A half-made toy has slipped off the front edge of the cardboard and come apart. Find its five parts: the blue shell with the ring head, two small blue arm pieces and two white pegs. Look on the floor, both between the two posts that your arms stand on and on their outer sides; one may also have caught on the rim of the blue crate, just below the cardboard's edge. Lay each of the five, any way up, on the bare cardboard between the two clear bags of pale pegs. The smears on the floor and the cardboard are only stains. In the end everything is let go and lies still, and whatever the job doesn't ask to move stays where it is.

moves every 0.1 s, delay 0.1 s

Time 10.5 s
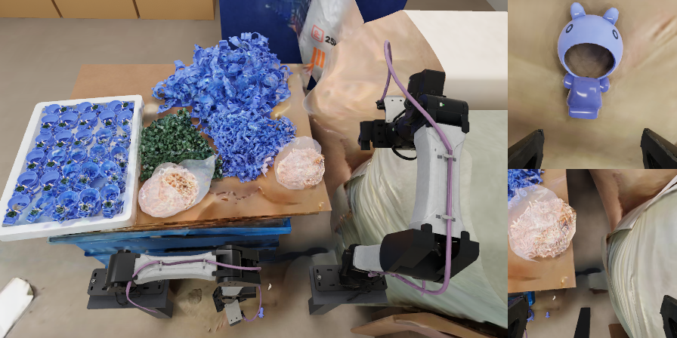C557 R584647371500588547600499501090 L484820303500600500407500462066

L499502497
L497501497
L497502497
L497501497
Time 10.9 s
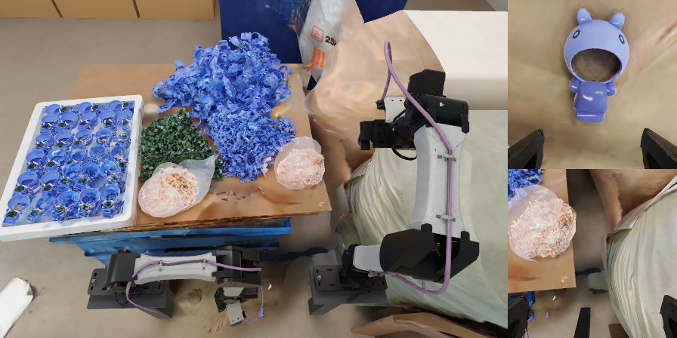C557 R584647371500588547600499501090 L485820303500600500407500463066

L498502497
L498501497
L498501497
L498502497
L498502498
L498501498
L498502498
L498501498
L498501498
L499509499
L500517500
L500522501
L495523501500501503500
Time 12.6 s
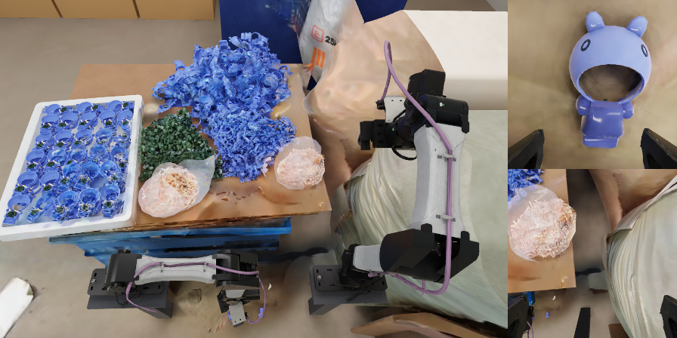C557 R584647371500588547600499501090 L487828303501600500406501465066

L492513500
L491513500
L491512500
L491509500
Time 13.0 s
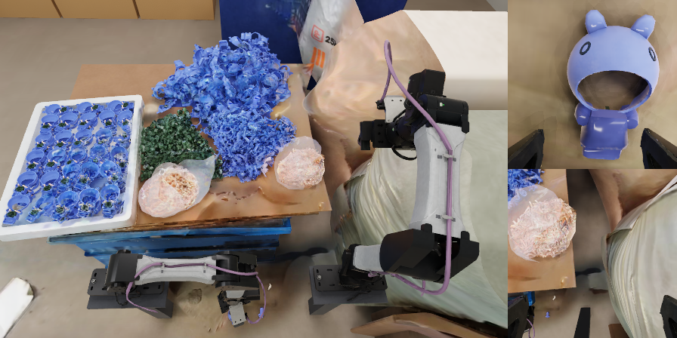C557 R584647371500588547600499501090 L487831303500600500406501465066

L492506500
L493505500
L494504500
L494504500
L493504500
L493504500
L493504500
L493504500
L493504500
L493504500
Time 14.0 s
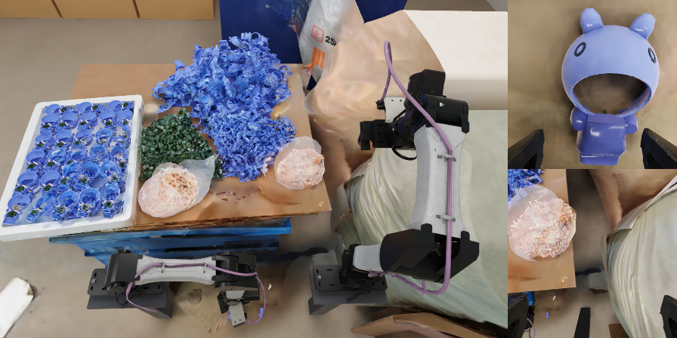C557 R584647371500588547600499501090 L487832303500600500406500465066

L495503500
L498501501
hold
hold
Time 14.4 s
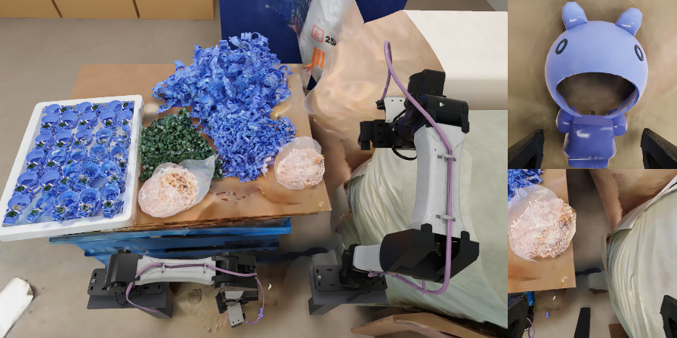C557 R584647371500588547600499501090 L485833303498600500406498465066

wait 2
L501500501500500499495
L501500500500500499495
L501500500500500500494
L501500500500500499494
L501500500500500499494
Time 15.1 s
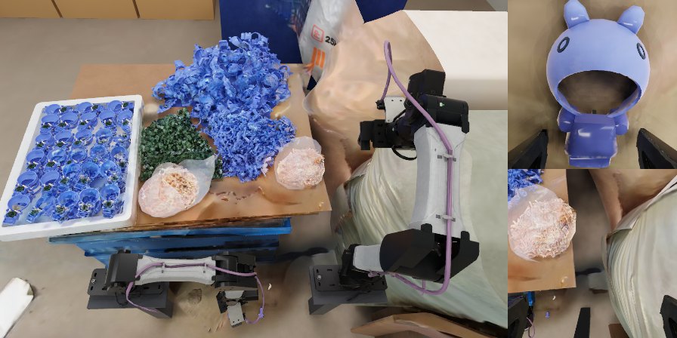C557 R584647371500588547600499501090 L485833303498600500406498465059

L501500500500500500494
L501500500500500500494
L501500500500500499494
L500500500500500500494
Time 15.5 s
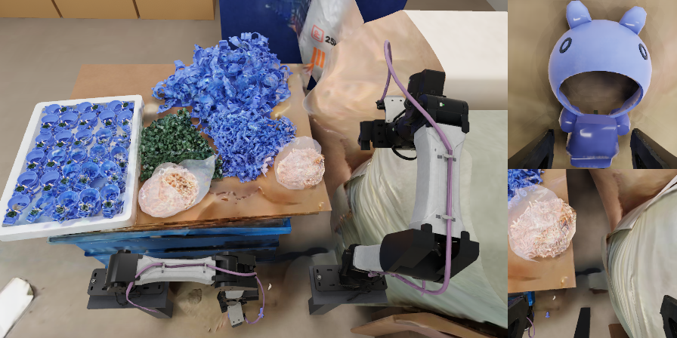C557 R584647371500588547600499501090 L485833303498600500406499465051

L500500500500500500494
L500500500500500500494
L499500500500500500494
L500500500500500500494
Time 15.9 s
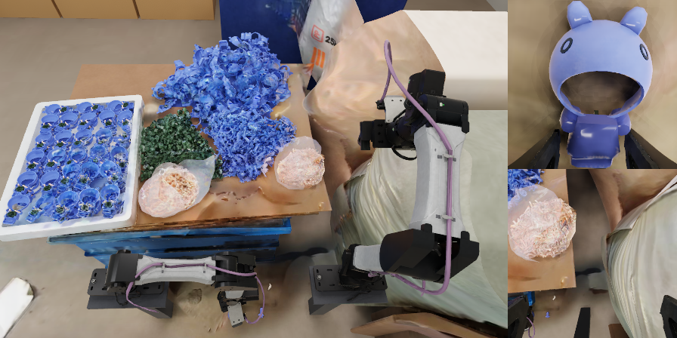C557 R584647371500588547600499501090 L485833303498600500406499465043

L500500500500500500494
L499500500500500500494
L499500500500500500494
L499500500500500500494
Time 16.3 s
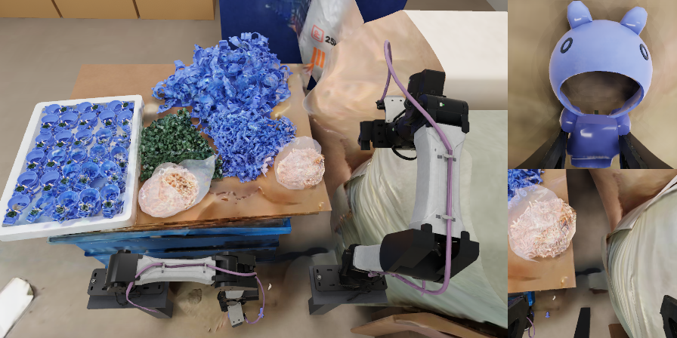C557 R584647371500588547600499501090 L485833303498600500406499465034

L500500500500500500494
L500500500500500500495
L500500500500500500495
L499500500500500500507
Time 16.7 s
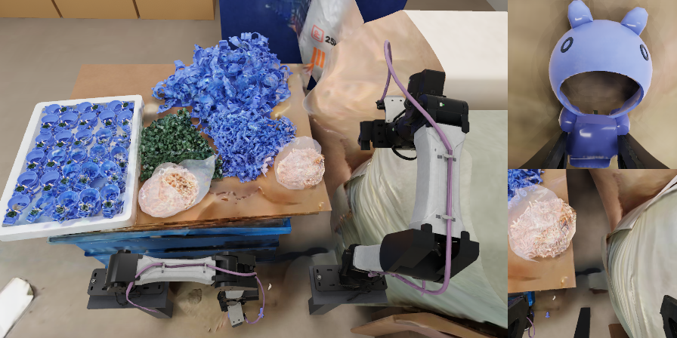C557 R584647371500588547600499501090 L485833303498600500406499465033

hold
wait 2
L502487500
L504473501
L512453504
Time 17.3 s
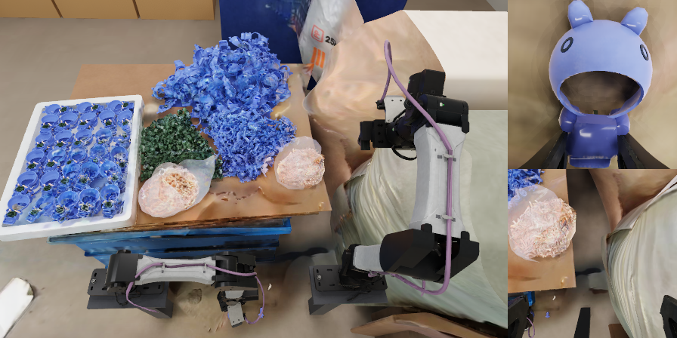C557 R584647371500588547600499501090 L484832303497600500406497465033

L529438507500499497500
L543429511500498495500
L548426512500498495500
L539426512500498497500
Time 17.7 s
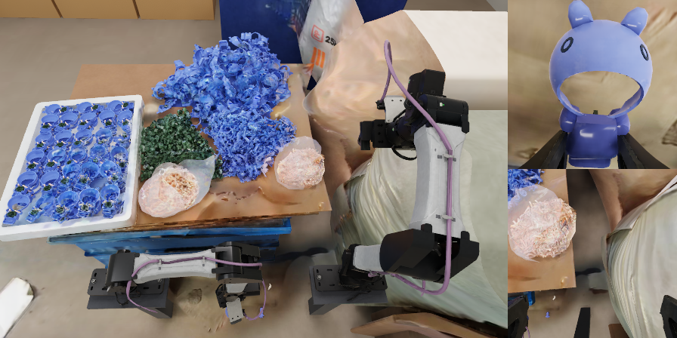C557 R584647371500588547600499501090 L486815305495600500407495464033

L527428510500498500500
L520429509499498502500
L518429509499498503500
L519428509499498502500
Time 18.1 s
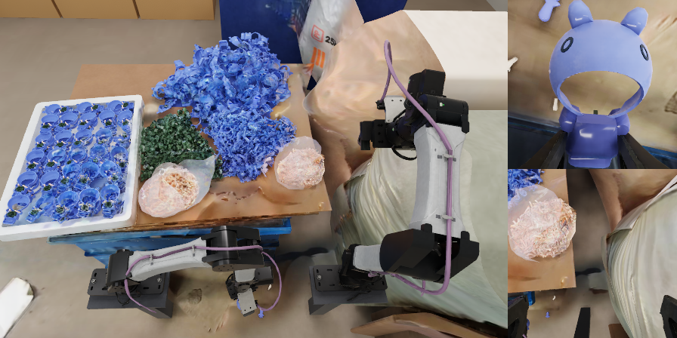C557 R584647371500588547600499501090 L496793309497600500408497461033

L517426509499499502500
L514426509498499503500
L512426509498499503500
L510426510498498503500
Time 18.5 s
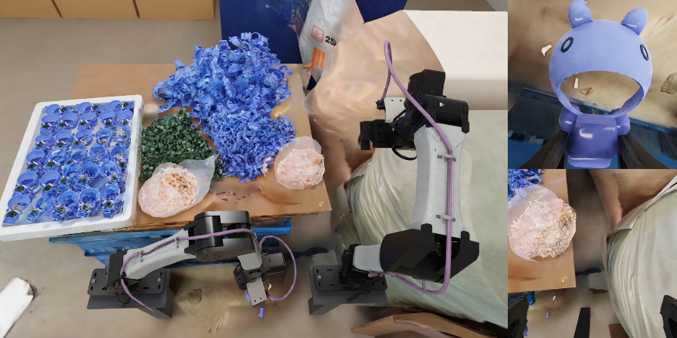C557 R584647371500588547600499501090 L503771312497600500409497459033

L512425511498498502500
L514423515
L513423518499498501500
L510424523499498502500
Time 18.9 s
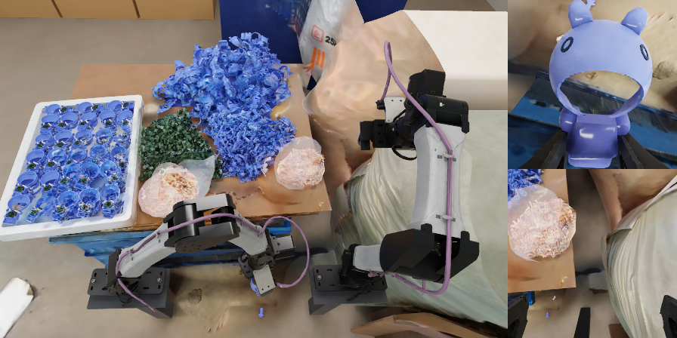C557 R584647371500588547600499501090 L507751317496600499410496457033

L507425526499498503500
L504429532499498503500
L502431536500498502500
L500436543
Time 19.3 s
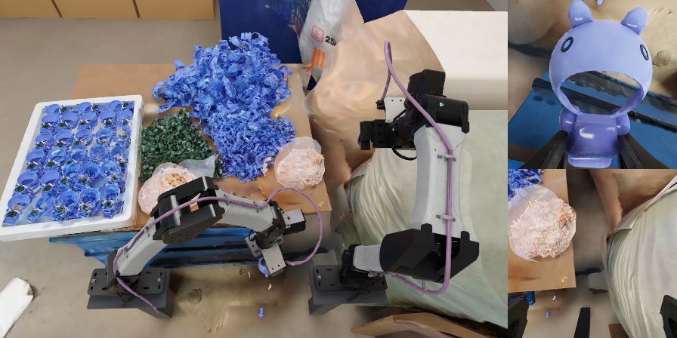C557 R584647371500588547600499501090 L512731328495600498412495453033

L500440548500499501500
L499452547
L496465543
L492481537499502504500
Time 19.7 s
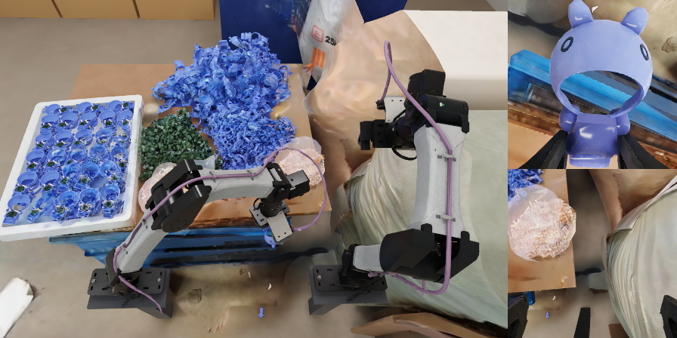C557 R584647371500588547600499501090 L516714345499600499414499449033

L492493521499502505500
L492496523499502504500
L494495529500502502500
L497494539501501500500
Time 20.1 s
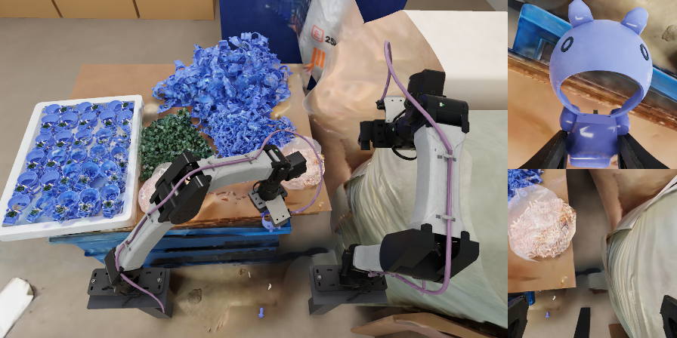C557 R584647371500588547600499501090 L514712355496600498414496449033

L496495531
L493500530
L493504526501502500500
L496507527
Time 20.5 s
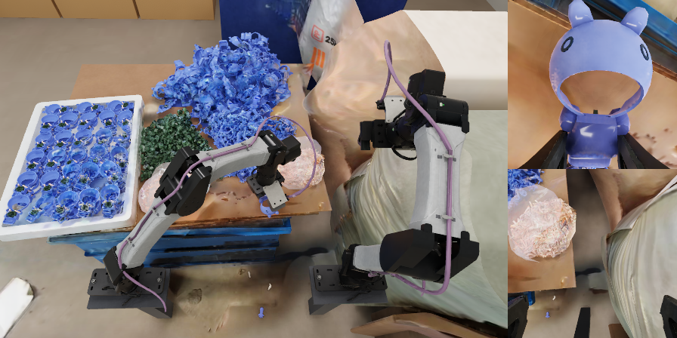C557 R584647371500588547600499501090 L512712367498600498415497448033

L496507525
L499502519
L500503512
L501505507
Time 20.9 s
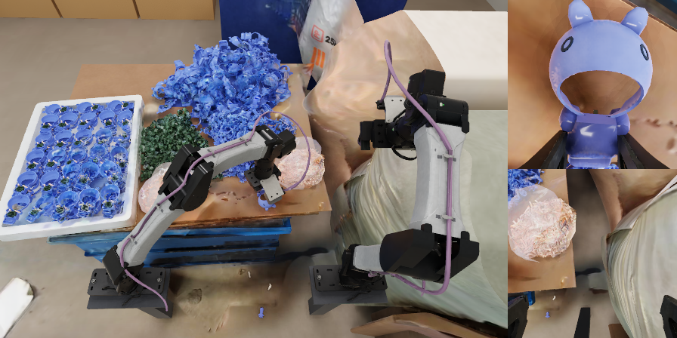C557 R584647371500588547600499501090 L511715374498600498414497448033

L501507507
L502508508
L502507509
L502506509
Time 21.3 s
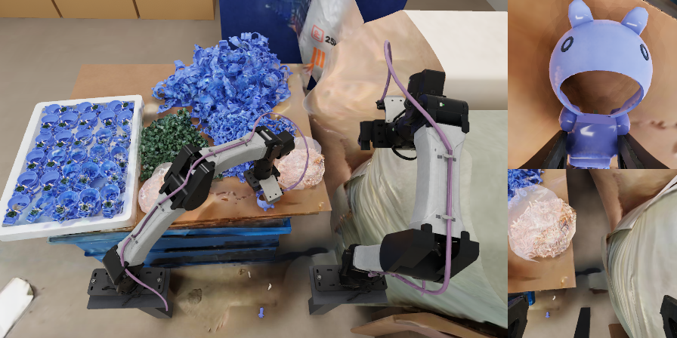C557 R584647371500588547600499501090 L510718375497600497414496449033

L502506508
L502507508
L502505506
L502503504
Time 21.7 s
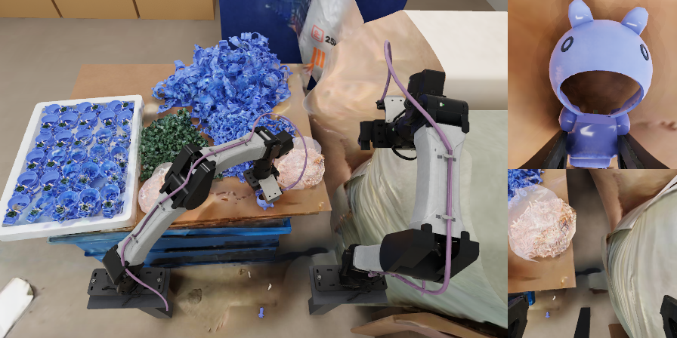C557 R584647371500588547600499501090 L510720376498600498414497450033

L502502503
L502500503
L502501502
L501500502
L501500502
L501500502
L501500502
L501500502
L501500502
L501500502
L501500502
L501500502
L501500502501499499514
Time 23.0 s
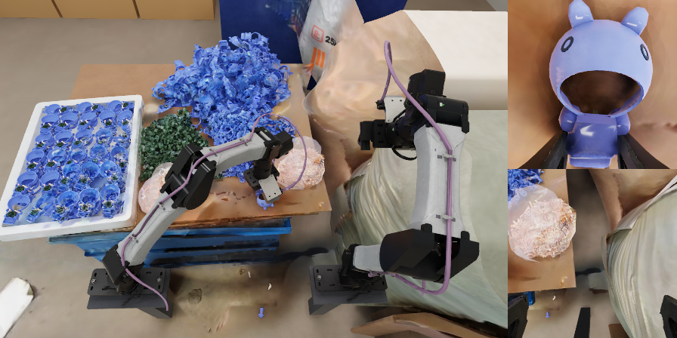C557 R584647371500588547600499501090 L510720377498600498414497450033

L501500502501500499514
L501500501501500499509
hold
hold
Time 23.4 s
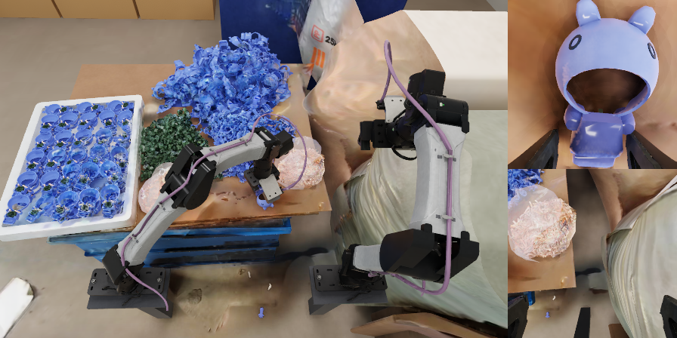C557 R584647371500588547600499501090 L511721377499600499414499450046

hold
L495485498500496500500
L491471497499493500500
L480456494498486499500
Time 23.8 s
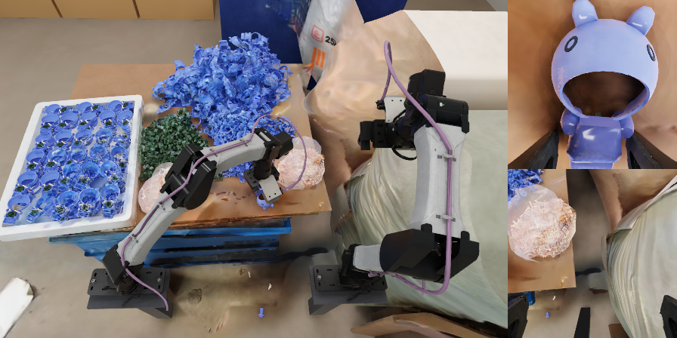C557 R584647371500588547600499501090 L510721377498600498414498449046

L471442492497480497500
L463436489497475495500
L461438487496472494500
L461451485495473495495
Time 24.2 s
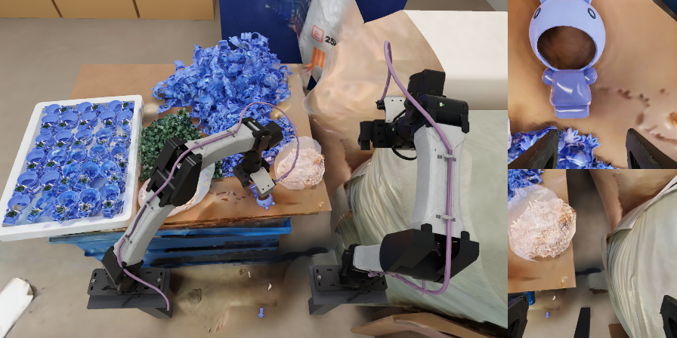C557 R584647371500588547600499501090 L500709376499600496424496435046

L464463484495474496495
L473473485495479497500
L472475485496479497495
L471474485496478496495
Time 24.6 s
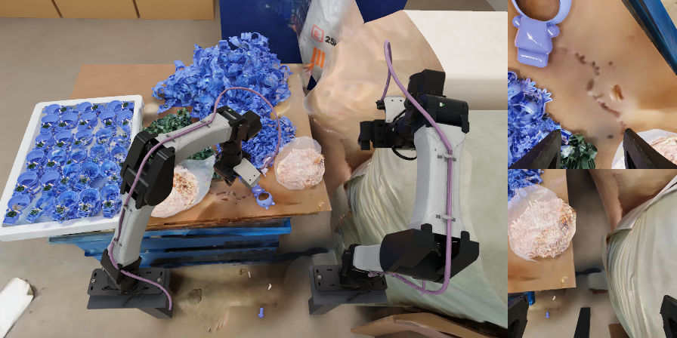C557 R584647371500588547600499501090 L487700373501600492441494419041

L473475487497481496500
L472474489498480495500
L470477487498479495500
L473481486497481496500
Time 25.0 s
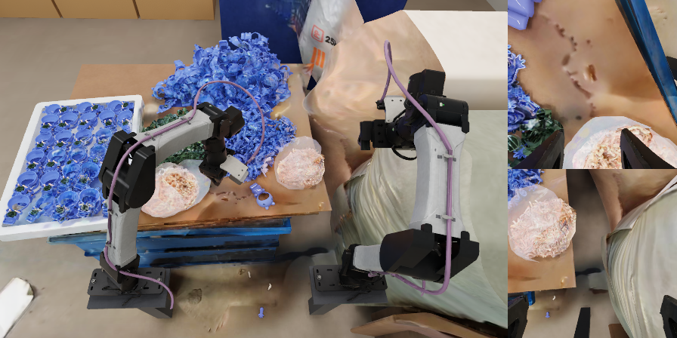C557 R584647371500588547600499501090 L477696370504599488458491410037

L472481488498480496500
L471481488498479495500
L473484486498482496500
L471484487499481496500
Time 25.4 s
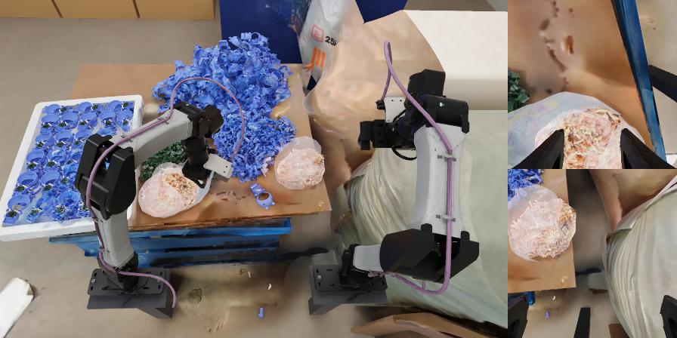C557 R584647371500588547600499501090 L465693366507599486477488404037

L470485486499480496500
L474487487498482496500
L471487488499480496500
L470488486499480496500
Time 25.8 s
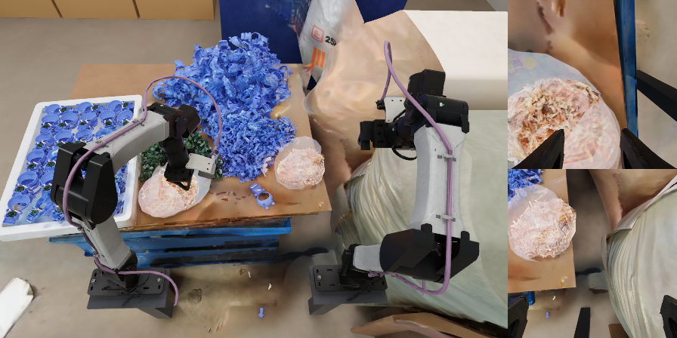C557 R584647371500588547600499501090 L454690363510598486495486401037

L473490485499482496500
L472489486499481497500
L471490486499480497500
L474491486498483497500
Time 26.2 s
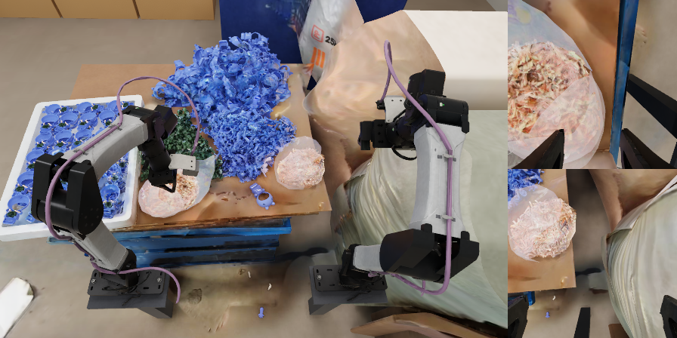C557 R584647371500588547600499501090 L443689360514598487514485402037

L471491484499482497500
L470492482499481496500
L475493483499483497500
L474493482499482497500
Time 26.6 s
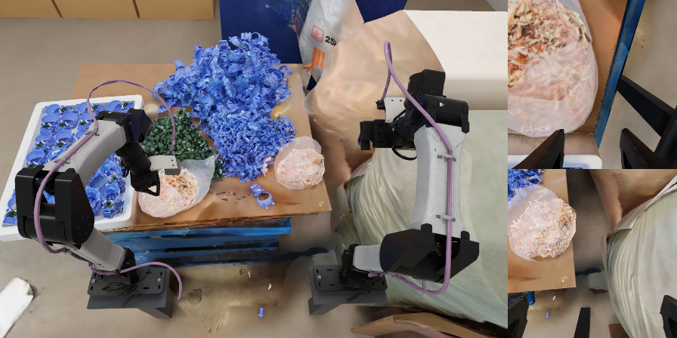C557 R584647371500588547600499501090 L431689356517598489534483407037

L473494482499481497500
L478494483499483497500
L475494482499482497500
L474495480499481497500
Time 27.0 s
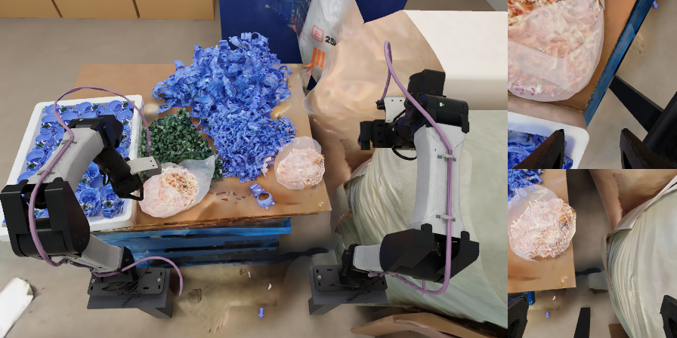C557 R584647371500588547600499501090 L421688352520598492551482416037

L480496482499484497500
L479496481500483498500
L478496480500482498500
L482497483500485498500
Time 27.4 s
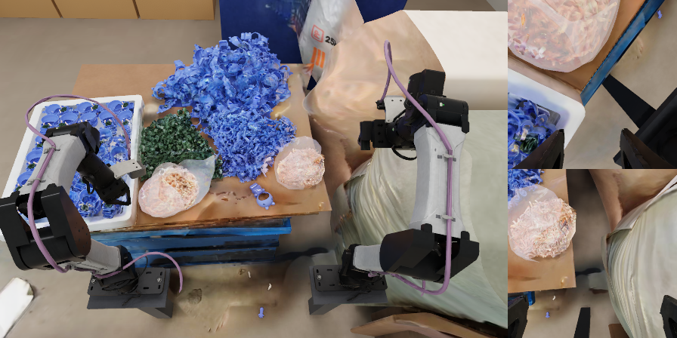C557 R584647371500588547600499501090 L412688347522597495567481428037

L480497481500484498500
L479499480500483498500
L473500475500478498500
L472501474500477498500
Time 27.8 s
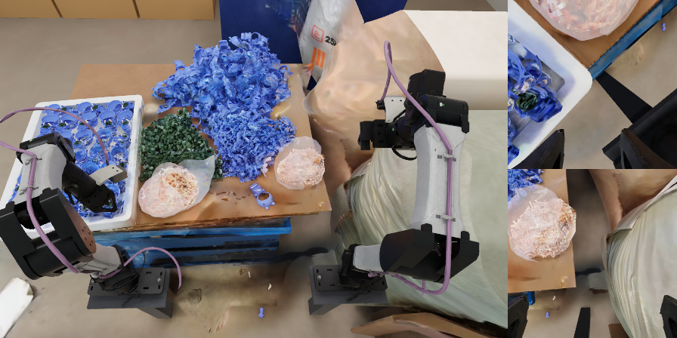C557 R584647371500588547600499501090 L402689342524597499581479445037

L474503474500478499500
L475505474500478499500
L475507474500478499500
L473509476500478500500
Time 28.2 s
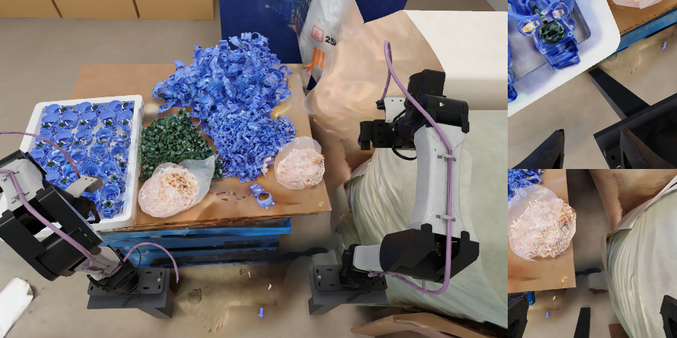C557 R584647371500588547600499501090 L392691333526597504593476471037

L473512476500478500500
L473516476499478500500
L474520476499478500500
L474523477499478500500
